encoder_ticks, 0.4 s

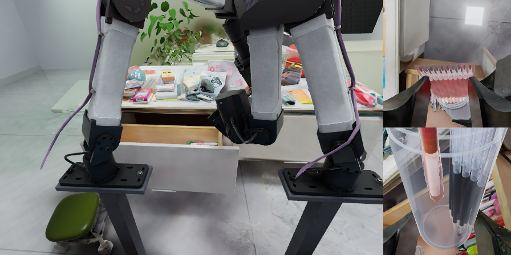R joints 62 117 17 76 56 65, 265 -26 475, 97 6 -22, -11 -72 -69, 51. L joints -49 114 99 -45 17 33, 287 -121 597, 10 -55 -83, -99 -8 -7, 37. Camera -320 11 819, 84 9 -54, 8 -100 -4
2751,3384,2246,2917,2682,2785,51,1486,3346,3174,1542,2237,2420,37

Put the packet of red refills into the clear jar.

2751,3384,2246,2917,2682,2785,36,1495,3334,3103,1595,2244,2426,23
